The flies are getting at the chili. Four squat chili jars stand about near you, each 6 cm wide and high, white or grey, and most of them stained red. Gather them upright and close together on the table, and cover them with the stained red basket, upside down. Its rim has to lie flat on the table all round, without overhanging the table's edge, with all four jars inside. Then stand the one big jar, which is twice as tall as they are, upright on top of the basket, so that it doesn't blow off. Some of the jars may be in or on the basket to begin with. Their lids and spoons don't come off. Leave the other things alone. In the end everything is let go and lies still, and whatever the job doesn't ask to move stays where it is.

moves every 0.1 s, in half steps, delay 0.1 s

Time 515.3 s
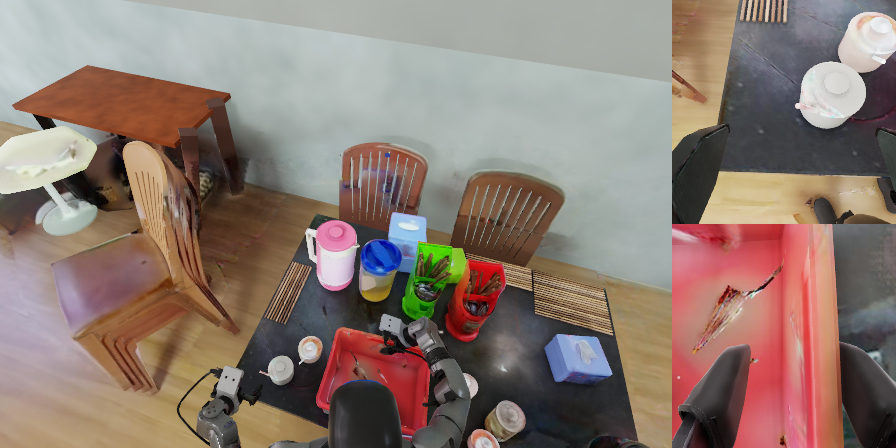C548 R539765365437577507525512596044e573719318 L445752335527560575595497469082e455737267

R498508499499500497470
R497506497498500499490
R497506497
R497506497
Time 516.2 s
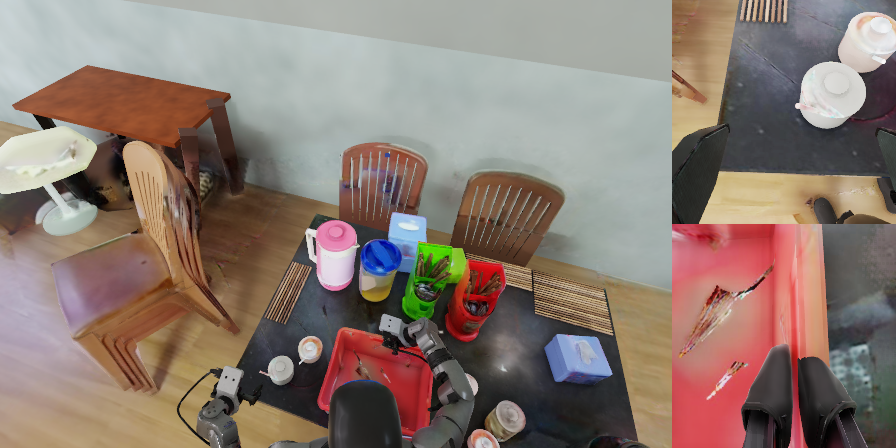C548 R540762366441580513527504596003e576718316 L445752335527560575595497469082e455737267

R503404512544496495498
R505410513545496495498
R506414511547496496498
R509416510548496494498
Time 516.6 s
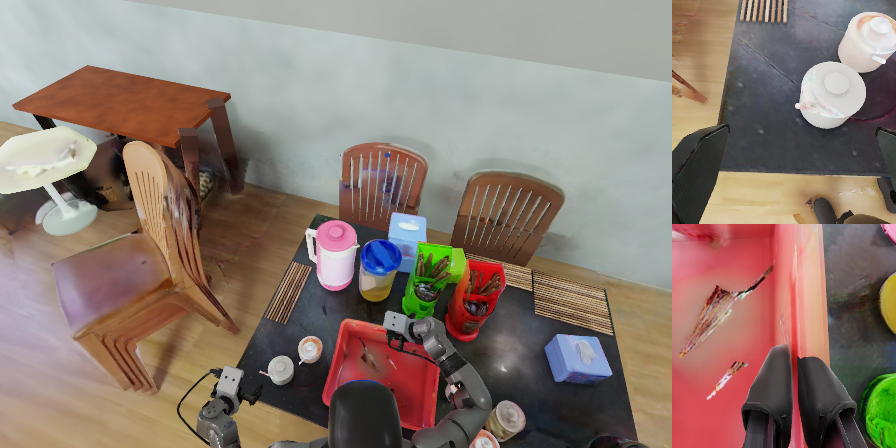C548 R543748367445578531524480595003e583714312 L445752335527560575595497469082e455737267

R509420508548498494498
R509426508549498493498
R512432507549498493498
R512432507551498492498
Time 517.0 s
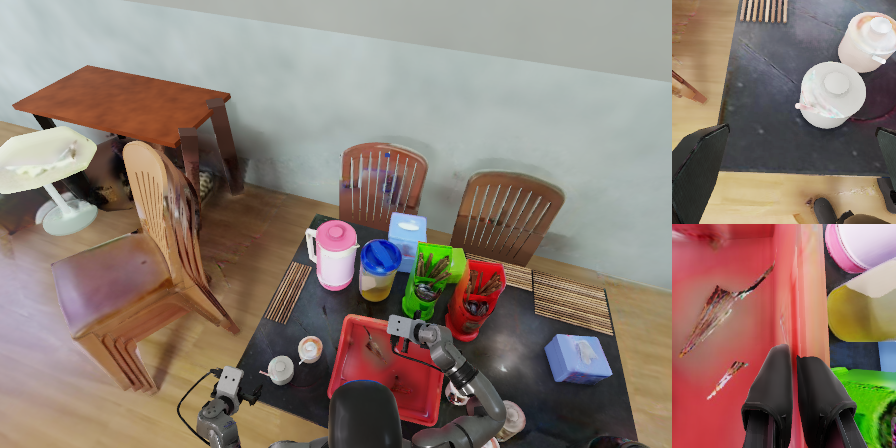C548 R545738367448570549521456587003e589711306 L445752335527560575595497469082e455737267

R513438506551498492498
R512442503551496492498
R514448504554496490498
R514452504554496490498
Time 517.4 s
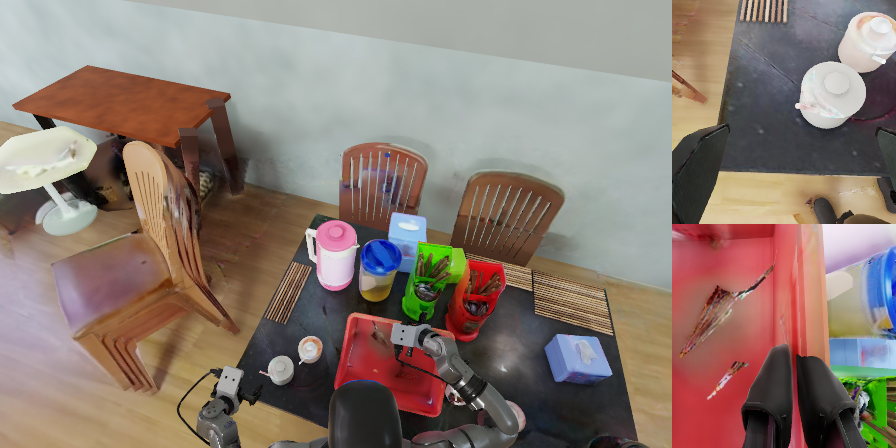C548 R548732367452559565517434573003e592710299 L445752335527560575595497469082e455737267

R512458503554496490498
R513460501555498489498
R513470501552498490498
R510478502550496491498
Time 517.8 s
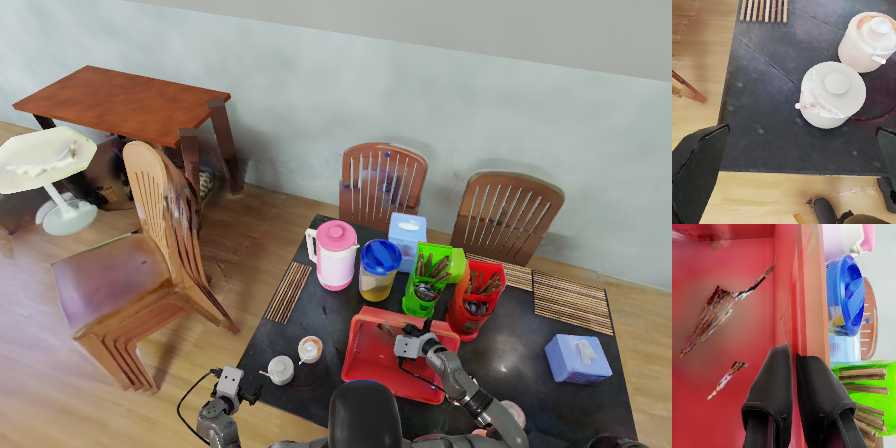C548 R551730366454543578513416553003e595711292 L445752335527560575595497469082e455737267

R507482503540496493498
R508488501534498493498
R509496499529500493498
R509500499529498493498
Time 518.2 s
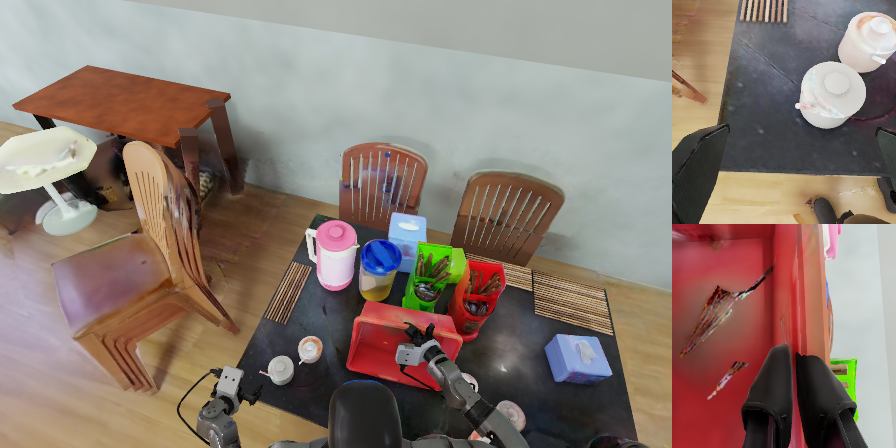C548 R552729366455527585508407535003e595713287 L445752335527560575595497469082e455737267

R509500499527498494498
R506496501518498494498
R502494501510500498498
R502490501
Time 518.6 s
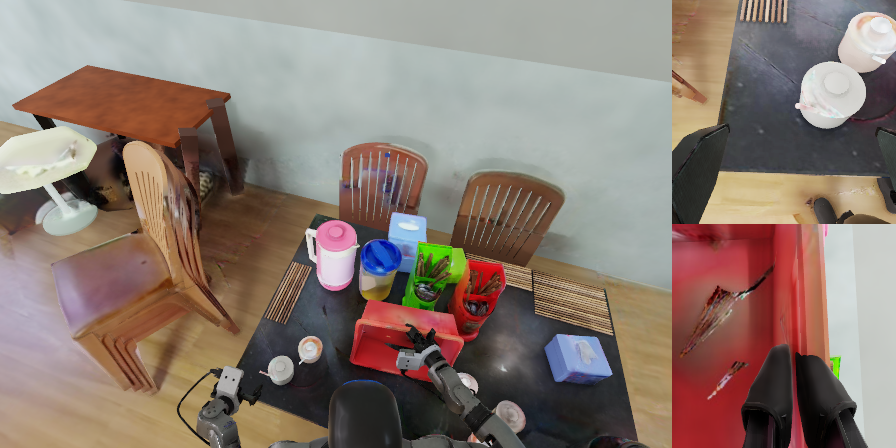C548 R553731366455519587505403524003e595715286 L445752335527560575595497469082e455737267

R502490501
R499488502
R499488502
R502490501
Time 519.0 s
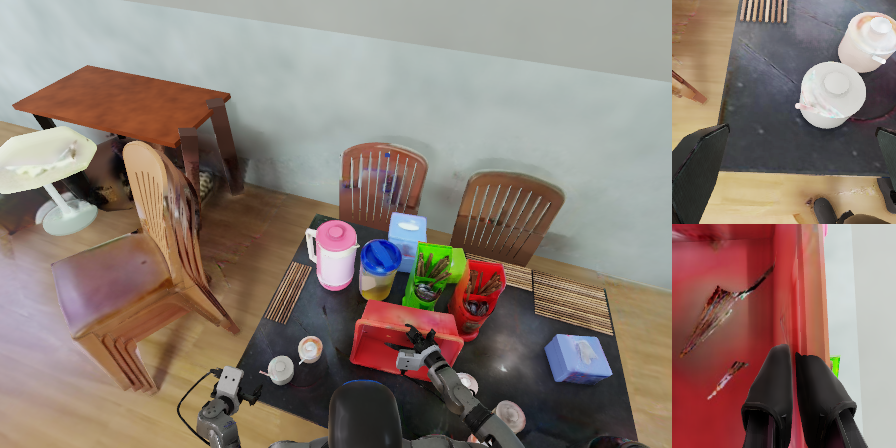C548 R553731366455519587505403523003e595715285 L445752335527560575595497469082e455737267

R502492501
hold
hold
hold
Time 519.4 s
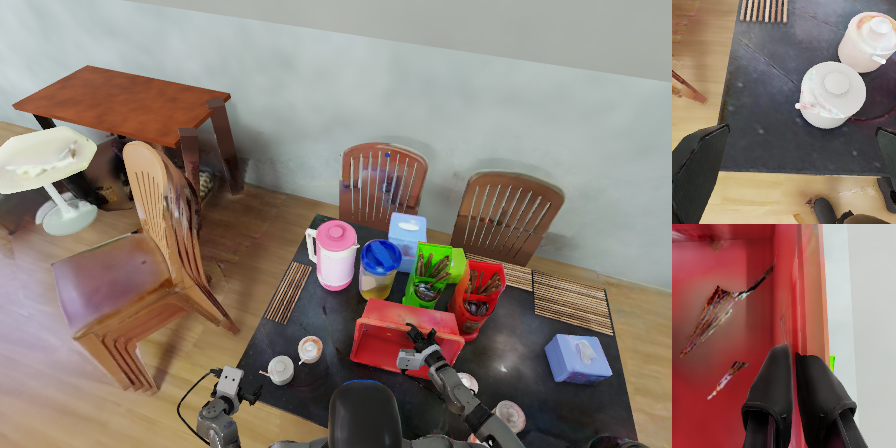C548 R553730366455517588505403522003e595715285 L445752335527560575595497469082e455737267

hold
R500506500
R500512500
R500514500
R500516500
R500516500
R500518500
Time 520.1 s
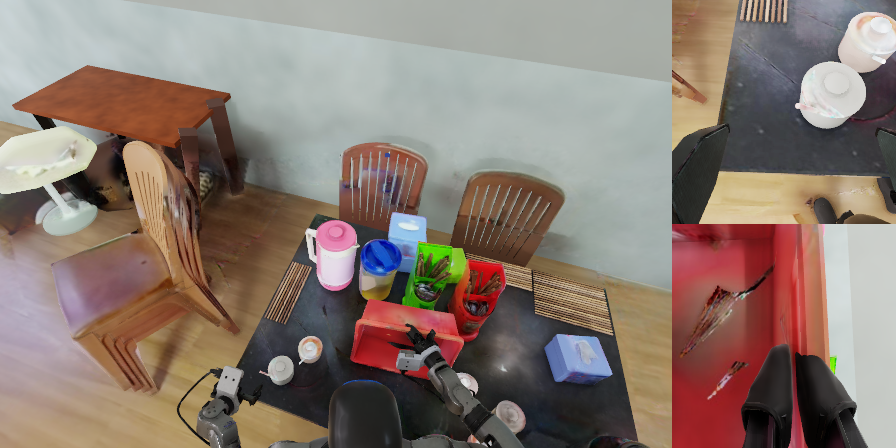C548 R553731366455517588504402521003e594716285 L445752335527560575595497469082e455737267

R500518500
R499518502
R500518500
R500516500
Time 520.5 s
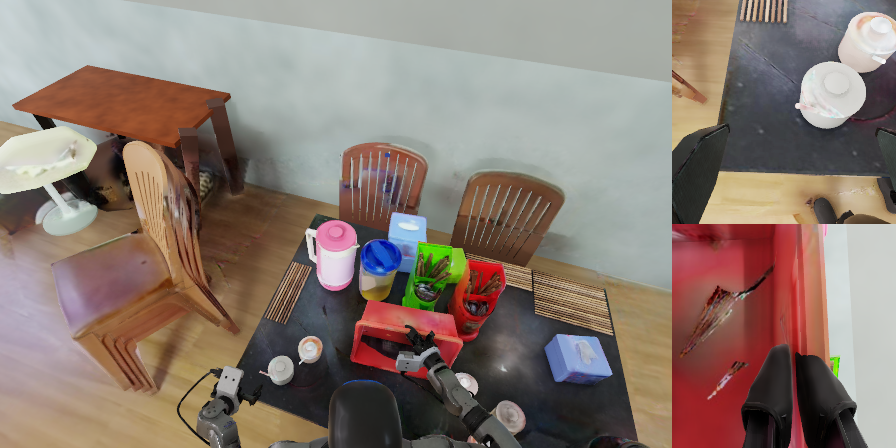C548 R553733366455516588504402520003e594717285 L445752335527560575595497469082e455737267

R500500500500500500498
hold
hold
hold
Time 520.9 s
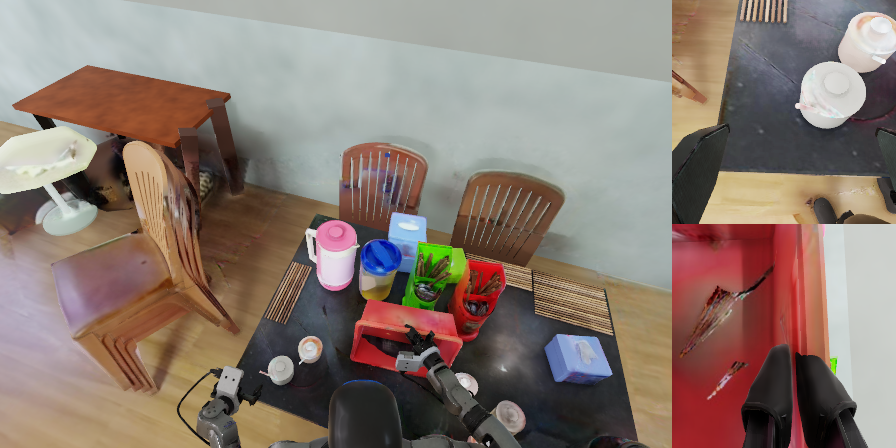C548 R553733366455515588504402519003e594717286 L445752335527560575595497469082e455737267

hold
R500502500500500500538
R500502500500500500538
R500504500500500500527
R500504500500500500507
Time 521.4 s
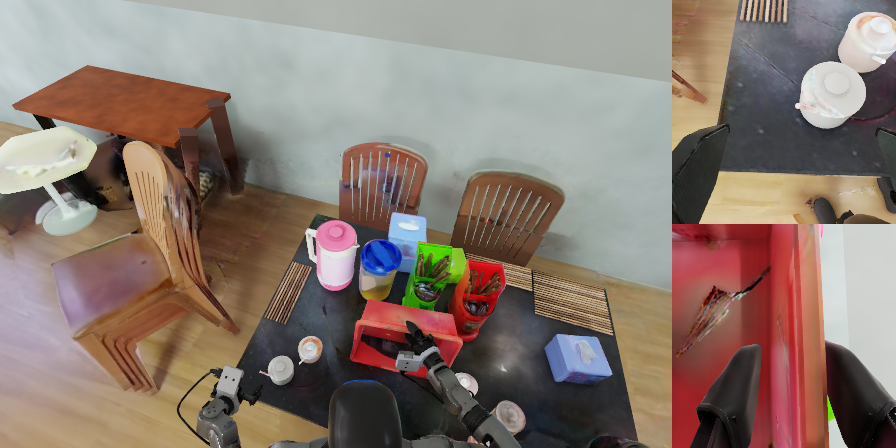C548 R553732366455515588504402519036e594717286 L445752335527560575595497469082e455737267

hold
hold
hold
R516498478497496501500 L512512512491508507500
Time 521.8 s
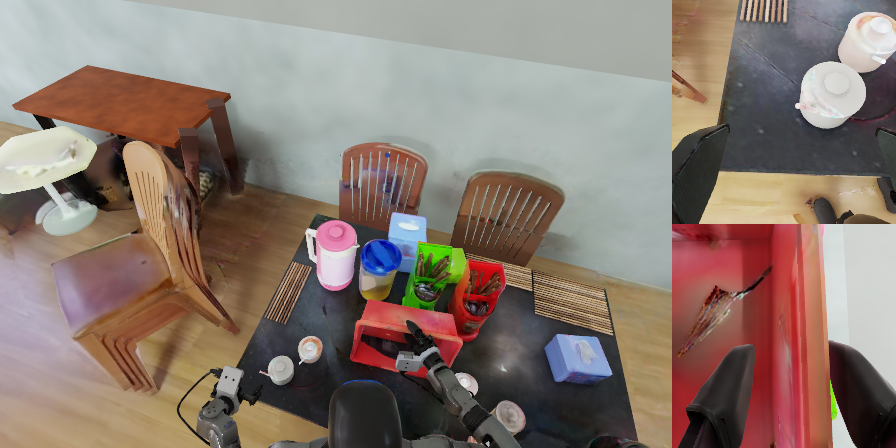C548 R553733366455515588504402519039e594716285 L445752335527560575595497469082e455737268

R531494459497492503500 L523524523482518512500
R546486439498488506508 L536540533470528520500
R546470437502486510508 L543550536463532521500
R552468433503496514507 L551554533459534524500
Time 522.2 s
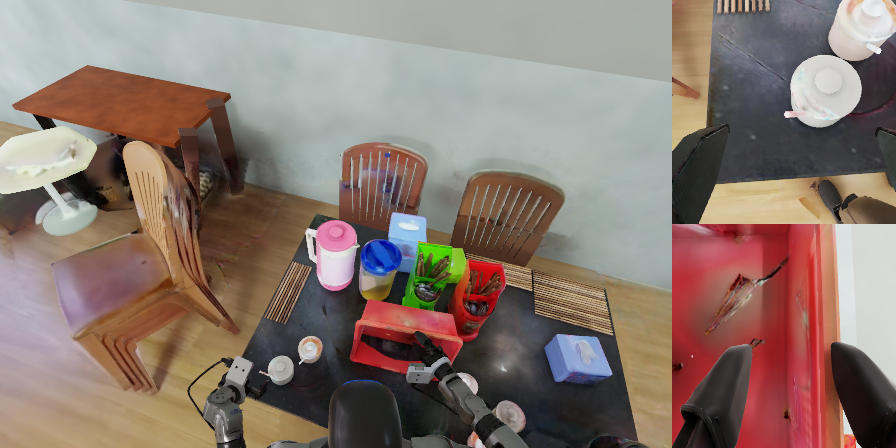C548 R560735357451519585502403524045e596709278 L450756339531570565590500457082e452735273

R550462434504508521500 L552558526459532526500
R551462432503528529500 L541548515466526524500
R550464430502540536500 L528538510472518519500
R556478430496544540505 L512522503485510511500
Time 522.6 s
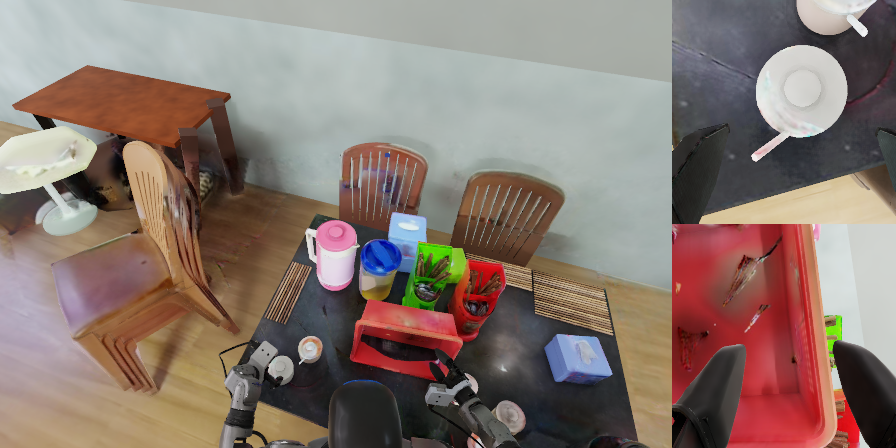C548 R570732343457515589517405525049e595702264 L459764344531585542581501441082e448732285

R561496433489542541505 L501510503493504506500
R564516436484540548508 L495500502
R566528437481538550506 L494496504
R568542438478538551509 L493494506
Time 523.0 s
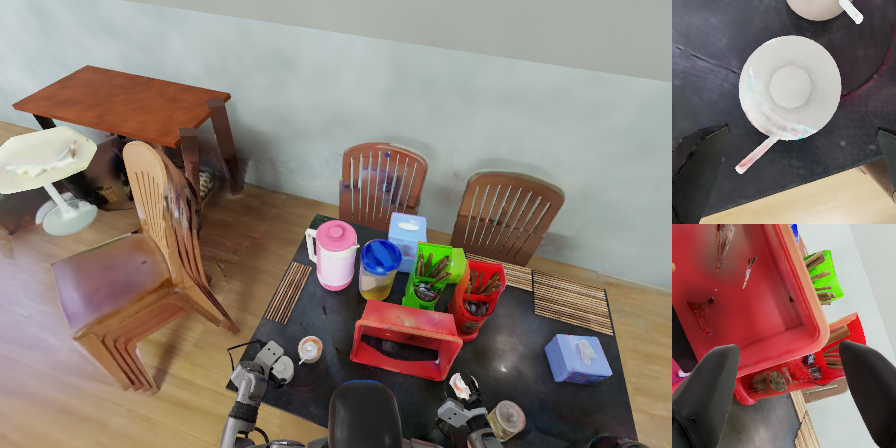C548 R580732331478513597546414522057e589700251 L460767344530588536579499438082e448731287

R566552437475538553506 L493494506
R564560436475538554509 L496494505
R561564433475538554507 L498496506
R557568427476538555510 L498496504
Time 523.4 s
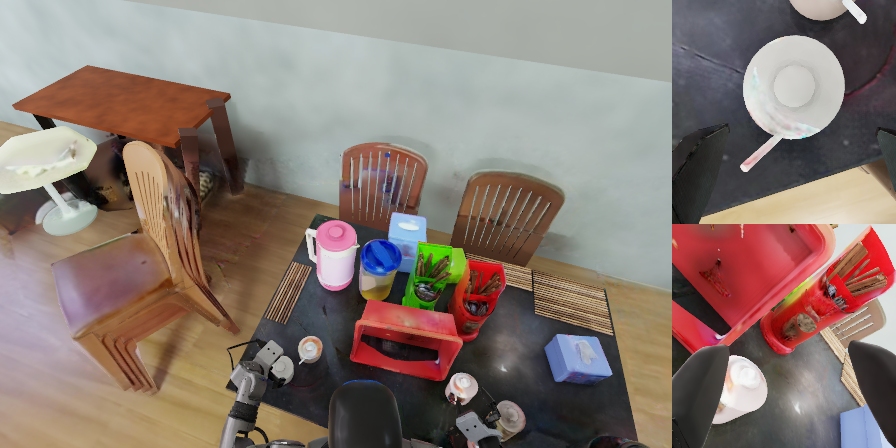C548 R591740322493521598573435519069e586699247 L460766344529588537579500438082e448731287

R552570420478538556507
R547572416480538557508
R542572411480538557505
R536574405482538558500
